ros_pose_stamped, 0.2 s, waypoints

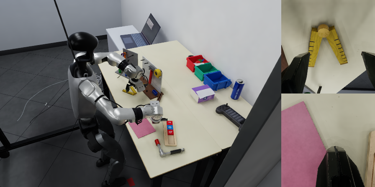R 303 -243 37, 15 44 -88, 95 -32 0, 0. L 286 69 40, -14 26 -95, -95 -30 6, 67. Camera -80 -961 913, 30 71 -64, 92 -39 0
right_pose: {position: {x: 0.3032, y: -0.2434, z: 0.0371}, orientation: {x: -0.789, y: -0.565, z: -0.196, w: 0.141}}
right_gripper: {position: 0.0000}
left_pose: {position: {x: 0.2863, y: 0.0686, z: 0.0400}, orientation: {x: -0.793, y: 0.590, z: 0.138, w: 0.064}}
left_gripper: {position: 0.0671}

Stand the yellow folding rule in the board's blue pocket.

right_pose: {position: {x: 0.3032, y: -0.2434, z: 0.0371}, orientation: {x: -0.789, y: -0.564, z: -0.196, w: 0.141}}
left_pose: {position: {x: 0.2938, y: 0.0824, z: 0.0428}, orientation: {x: -0.804, y: 0.570, z: 0.141, w: 0.090}}
left_gripper: {position: 0.0681}
